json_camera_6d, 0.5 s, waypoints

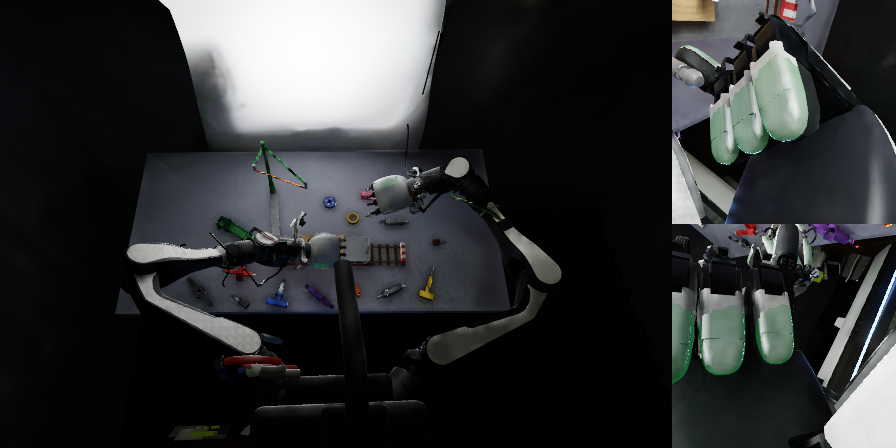R 152 -38 1128, 4 63 78, 100 -9 2, 92, tips 24 128 69, 29 8 81, 15 70 -3, 30 67 -19, 44 66 -31. L -40 91 1199, 0 11 99, 100 1 -1, 8, tips 9 -90 83, 7 -56 86, 16 -80 19, 36 -79 13, 54 -79 7. Camera 1203, 2 -46 -89
{"right": {"position": [0.152, -0.038, 1.128], "rotation": [-0.087, -0.771, 0.631, 0.995, -0.092, 0.024], "gripper": 0.092, "thumb": [0.024, 0.128, 0.069], "index": [0.029, 0.008, 0.081], "middle": [0.015, 0.070, -0.003], "ring": [0.030, 0.067, -0.019], "little": [0.044, 0.066, -0.031]}, "left": {"position": [-0.040, 0.091, 1.199], "rotation": [0.015, -0.994, 0.111, 1.000, 0.015, -0.006], "gripper": 0.008, "thumb": [0.009, -0.090, 0.083], "index": [0.007, -0.056, 0.086], "middle": [0.016, -0.080, 0.019], "ring": [0.036, -0.079, 0.013], "little": [0.054, -0.079, 0.007]}}

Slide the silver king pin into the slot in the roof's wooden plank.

{"right": {"position": [0.152, -0.038, 1.128], "rotation": [-0.086, -0.770, 0.632, 0.996, -0.091, 0.025], "gripper": 0.090, "thumb": [0.024, 0.128, 0.069], "index": [0.029, 0.008, 0.081], "middle": [0.015, 0.070, -0.003], "ring": [0.030, 0.067, -0.019], "little": [0.044, 0.066, -0.031]}, "left": {"position": [-0.041, 0.080, 1.205], "rotation": [0.007, -0.994, 0.105, 1.000, 0.006, -0.014], "gripper": 0.000, "thumb": [0.009, -0.091, 0.083], "index": [0.007, -0.055, 0.086], "middle": [0.016, -0.080, 0.019], "ring": [0.036, -0.079, 0.013], "little": [0.054, -0.079, 0.007]}}
